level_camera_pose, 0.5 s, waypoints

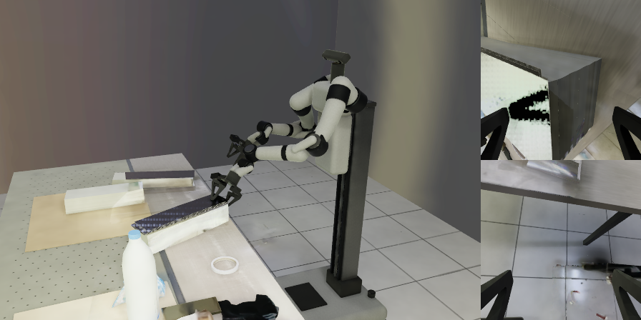R -41 779 2131, -73 67 -13, -37 -22 90, 89. L -86 801 1689, -49 75 -44, 55 66 52, 90. Base. Camera 868, 0 34 94, 100 0 0
R490695783427567487463478590089 L479700672451575456555566552090 B500500500

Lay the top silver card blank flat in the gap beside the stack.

R490695783427567486463478590089 L482701675453576455555565551090
